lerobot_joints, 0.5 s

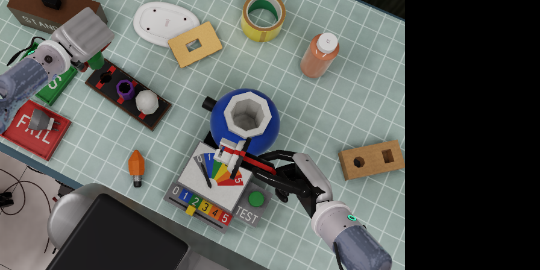R joints 42 -54 54 -102 112 29 -93, 391 -54 294, -5 100 2, 70 4 -71, 25, tips -13 73 144, -28 112 142, -27 76 81, -46 83 80, -63 89 75. L joints -69 -57 19 -98 35 43 28, 460 338 163, -6 -7 -100, 98 -20 -5, 35, tips 13 66 143, 28 118 141, 26 80 79, 43 81 74, 61 89 69. Camera 230 -36 1109, 19 10 -98, 47 -88 0
{"right_j1.pos": 42.0, "right_j2.pos": -53.6, "right_j3.pos": 53.8, "right_j4.pos": -101.8, "right_j5.pos": 112.2, "right_j6.pos": 28.5, "right_j7.pos": -92.9, "right_grip.pos": 25, "right_thumb_x.pos": -12.6, "right_thumb_y.pos": 72.6, "right_thumb_z.pos": 144.4, "right_index_x.pos": -28.1, "right_index_y.pos": 112.3, "right_index_z.pos": 142.5, "right_middle_x.pos": -27.3, "right_middle_y.pos": 76.4, "right_middle_z.pos": 81.3, "right_ring_x.pos": -45.9, "right_ring_y.pos": 82.6, "right_ring_z.pos": 79.6, "right_little_x.pos": -63.5, "right_little_y.pos": 88.9, "right_little_z.pos": 74.8, "left_j1.pos": -69.2, "left_j2.pos": -56.8, "left_j3.pos": 18.5, "left_j4.pos": -98.2, "left_j5.pos": 34.6, "left_j6.pos": 42.7, "left_j7.pos": 28.2, "left_grip.pos": 35, "left_thumb_x.pos": 13.2, "left_thumb_y.pos": 66.4, "left_thumb_z.pos": 143.4, "left_index_x.pos": 28.2, "left_index_y.pos": 117.7, "left_index_z.pos": 141.4, "left_middle_x.pos": 25.9, "left_middle_y.pos": 79.6, "left_middle_z.pos": 79.0, "left_ring_x.pos": 43.2, "left_ring_y.pos": 81.5, "left_ring_z.pos": 74.2, "left_little_x.pos": 61.1, "left_little_y.pos": 89.0, "left_little_z.pos": 69.1}

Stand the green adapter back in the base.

{"right_j1.pos": 42.0, "right_j2.pos": -53.6, "right_j3.pos": 53.8, "right_j4.pos": -101.8, "right_j5.pos": 112.2, "right_j6.pos": 28.5, "right_j7.pos": -92.9, "right_grip.pos": 0, "right_thumb_x.pos": -12.6, "right_thumb_y.pos": 71.9, "right_thumb_z.pos": 144.7, "right_index_x.pos": -28.1, "right_index_y.pos": 111.7, "right_index_z.pos": 142.2, "right_middle_x.pos": -27.3, "right_middle_y.pos": 76.4, "right_middle_z.pos": 81.3, "right_ring_x.pos": -45.9, "right_ring_y.pos": 82.6, "right_ring_z.pos": 79.6, "right_little_x.pos": -63.5, "right_little_y.pos": 88.9, "right_little_z.pos": 74.8, "left_j1.pos": -65.1, "left_j2.pos": -70.2, "left_j3.pos": 19.9, "left_j4.pos": -91.1, "left_j5.pos": 31.8, "left_j6.pos": 52.0, "left_j7.pos": 32.2, "left_grip.pos": 0, "left_thumb_x.pos": 13.2, "left_thumb_y.pos": 66.0, "left_thumb_z.pos": 143.5, "left_index_x.pos": 28.2, "left_index_y.pos": 117.3, "left_index_z.pos": 141.3, "left_middle_x.pos": 25.9, "left_middle_y.pos": 79.6, "left_middle_z.pos": 79.0, "left_ring_x.pos": 43.2, "left_ring_y.pos": 81.5, "left_ring_z.pos": 74.2, "left_little_x.pos": 61.1, "left_little_y.pos": 89.0, "left_little_z.pos": 69.1}
